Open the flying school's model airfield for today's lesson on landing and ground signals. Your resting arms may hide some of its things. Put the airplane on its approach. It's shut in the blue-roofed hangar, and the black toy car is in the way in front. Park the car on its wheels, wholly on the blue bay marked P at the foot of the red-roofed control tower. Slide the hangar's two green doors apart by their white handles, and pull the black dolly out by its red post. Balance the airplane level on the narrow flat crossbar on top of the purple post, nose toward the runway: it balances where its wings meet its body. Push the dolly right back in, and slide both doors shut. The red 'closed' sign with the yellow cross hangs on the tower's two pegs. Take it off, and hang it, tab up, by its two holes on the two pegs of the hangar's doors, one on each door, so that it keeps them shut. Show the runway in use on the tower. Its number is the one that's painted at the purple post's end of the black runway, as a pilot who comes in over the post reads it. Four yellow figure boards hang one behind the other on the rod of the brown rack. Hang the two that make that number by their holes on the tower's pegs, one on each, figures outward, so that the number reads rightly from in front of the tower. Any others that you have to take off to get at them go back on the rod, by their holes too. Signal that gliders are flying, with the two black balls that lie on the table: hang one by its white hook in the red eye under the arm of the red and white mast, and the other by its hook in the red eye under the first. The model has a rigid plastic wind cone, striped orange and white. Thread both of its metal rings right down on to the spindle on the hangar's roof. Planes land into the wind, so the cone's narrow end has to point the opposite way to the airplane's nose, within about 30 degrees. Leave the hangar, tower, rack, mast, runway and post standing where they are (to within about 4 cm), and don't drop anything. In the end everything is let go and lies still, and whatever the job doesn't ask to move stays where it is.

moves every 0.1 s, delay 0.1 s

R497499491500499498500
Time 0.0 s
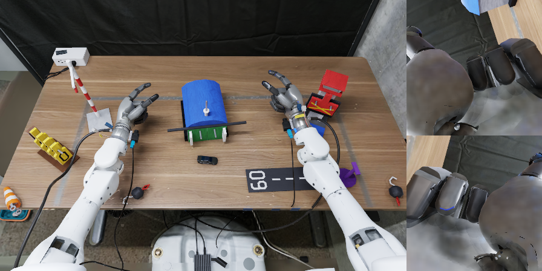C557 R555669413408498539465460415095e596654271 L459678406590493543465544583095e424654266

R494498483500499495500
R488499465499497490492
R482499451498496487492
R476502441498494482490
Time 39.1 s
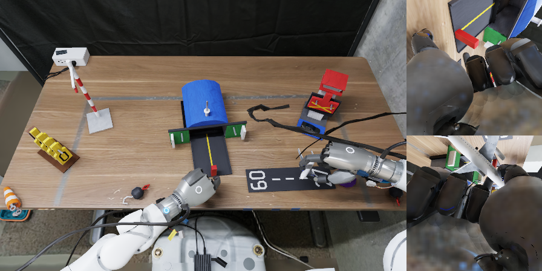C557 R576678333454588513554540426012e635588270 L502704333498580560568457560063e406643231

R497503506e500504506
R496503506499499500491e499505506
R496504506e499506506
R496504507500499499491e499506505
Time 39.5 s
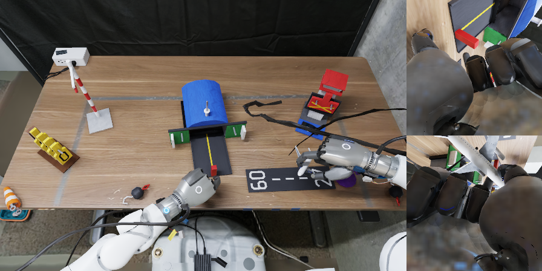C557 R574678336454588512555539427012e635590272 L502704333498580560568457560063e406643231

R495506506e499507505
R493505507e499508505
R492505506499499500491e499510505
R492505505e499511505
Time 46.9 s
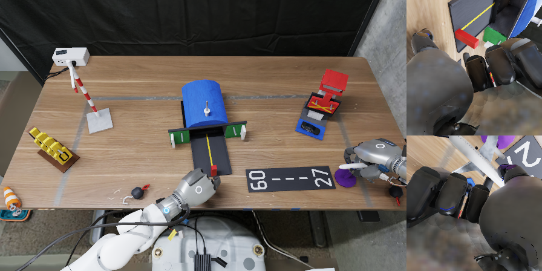C557 R618691344515598511506510401012e635606226 L503704333498580560568457560063e406643231

R500502500
hold
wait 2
R500500500 L500504507
R500501500 L499509515
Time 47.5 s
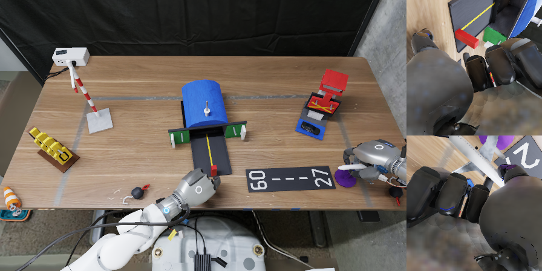C557 R618692344515598511506510401012e635606226 L502704333498580560568457560063e406643232

R500501500500499500523 L498506521
R500501500500499500523 L498502523501499500500
R500501500500500500516 L498499531
L497499537
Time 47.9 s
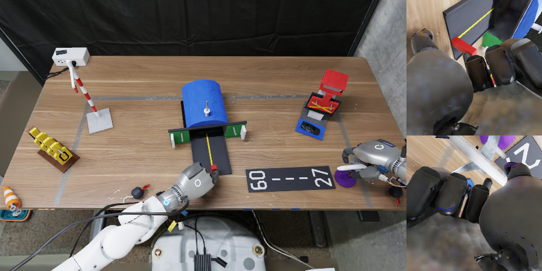C557 R618692344515598511507510401029e635606227 L502707341498580559568458560063e408646237

L495496543
L495496545
R498492499 L495496545
R497484498 L495496545
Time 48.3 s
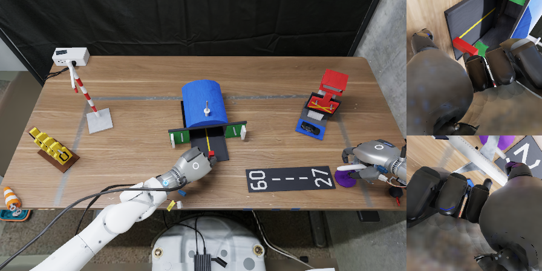C557 R618692344515598510507510401029e634606226 L499707356498580559568458560063e411649247

R497472498 L495496545
R497465498 L495496545
R498468499 L496496538
R499476500 L497496530
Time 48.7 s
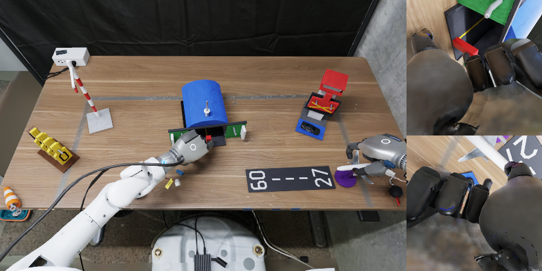C557 R616680343514598511507510401029e634605223 L497707371497580560568458560063e414650256

R500488499 L499496520
R500496500 L499496514
L500497508
L501498504
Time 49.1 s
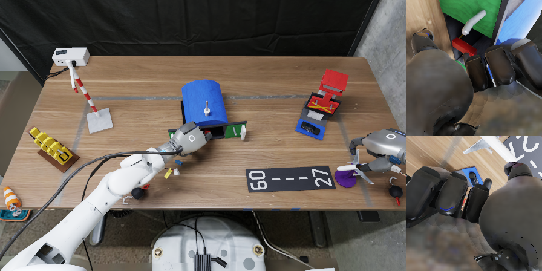C557 R616677343515598511507510401029e634604221 L496707376497580560568457560063e416651261

L501498502
L501498502
L501498502
L501498502
L501498501
hold
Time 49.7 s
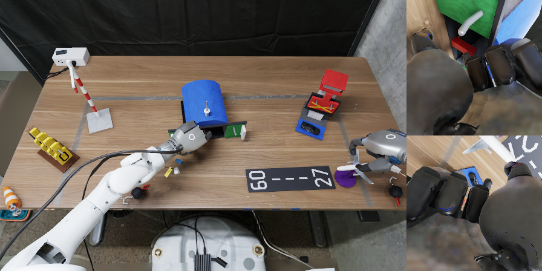C557 R616677343515598511507510401029e634604221 L496706377497580560568457560063e416651262

hold
hold
L500499502
L500498502
L500499502
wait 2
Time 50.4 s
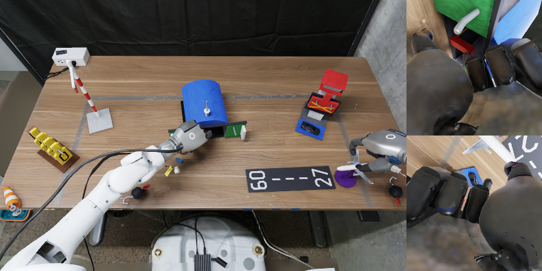C557 R616677343515598511507510401029e634604221 L497706377498580560568457560063e416651262

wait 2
R492502502500501504505 L500498490
R484504505499502507505 L501495481
R469508510498505513508 L500493463498499498500
R457511515497507519506 L498492450496498496500
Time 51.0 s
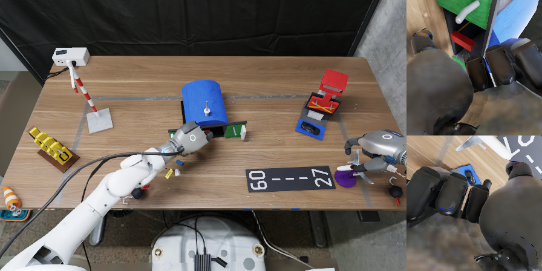C557 R612679344507599509503509400035e634605223 L497703373498580561567456560064e414650258

R444515517496508523510 L490491440489493489506
R440516519496509525508 L482491436483489484506
R436517518496509526511 L476491435481488483507
R437518518495509525508 L476491433481488482505
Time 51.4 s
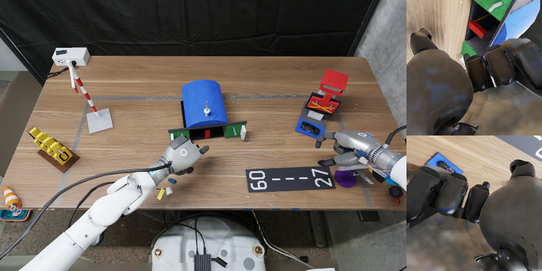C557 R590684351474597505488501401046e635609231 L494697352507588548551456573069e407645240

R437518518495509525510 L476494446481488482507
R436517519496509525508e489542522 L477498457481488483505
R437517519496508525511e480557513 L475502482482487483507
R434512522497508527508 L475505498482487481505e498493489
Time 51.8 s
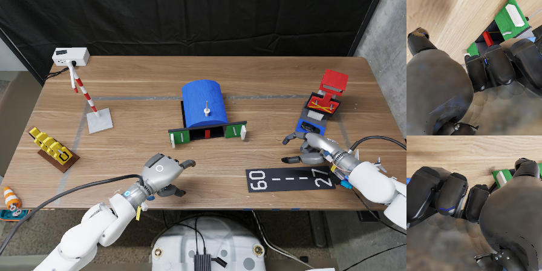C557 R566692356443582503476487404060e632619240 L486694333526593527526466590076e402635223

R445508522498508522507 L473509520483486481507e502505505
R455507518498507518505 L472512533483485481505
R469504513499505513505 L475510538485487483506
R479503509499503509500 L479508536487489484505
